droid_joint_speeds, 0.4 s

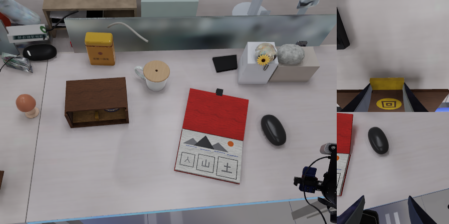R joints -38 55 51 -49 -18 -21, 233 -430 169, 63 -14 -77, -21 -98 0, 59. L joints 31 117 99 -74 -2 31, 333 491 69, -7 1 -100, -6 -100 -1, 44. Camera 30 15 865, 49 -9 -86, -7 -100 7

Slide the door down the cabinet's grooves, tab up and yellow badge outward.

[0.00, 0.00, 0.00, 0.00, 0.00, 0.00, 0.32, -0.25, -0.63, -0.66, 0.61, 0.20, -0.31, 1.00]
